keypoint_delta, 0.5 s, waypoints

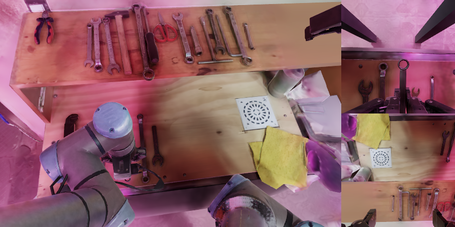R 327 319 353, -8 87 48, -99 -3 -12, 88. L -87 757 218, 0 100 0, -99 1 -14, 11. Camera 902, 6 88 46, 100 -7 0

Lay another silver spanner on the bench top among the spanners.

R500500500504500501496500499 L498621538511500501491500498
